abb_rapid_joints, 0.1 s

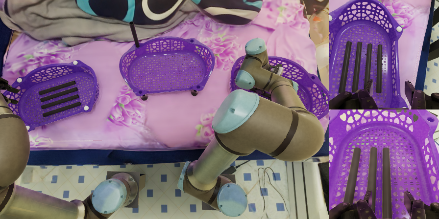R joints 65 -64 108 -135 -123 -89, 511 -479 79, -23 -49 -84, -90 43 -1, 56. L joints 134 -61 69 -77 -107 -65, 389 681 239, -5 -45 -89, -92 -33 22, 57. Camera 121 1 1034, 27 3 -96, 2 -100 -3
T_ROB_R: MoveAbsJ [65.0,-63.8,107.9,-135.2,-122.8,-89.2], vmax, fine, tool0;
T_ROB_R: g_MoveTo 56.0;
T_ROB_L: MoveAbsJ [133.9,-61.2,68.8,-77.0,-106.9,-65.0], vmax, fine, tool0;
T_ROB_L: g_MoveTo 56.6;

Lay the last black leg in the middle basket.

T_ROB_R: MoveAbsJ [70.3,-72.1,98.0,-125.0,-113.2,-78.9], vmax, fine, tool0;
T_ROB_R: g_MoveTo 56.2;
T_ROB_L: g_MoveTo 56.2;
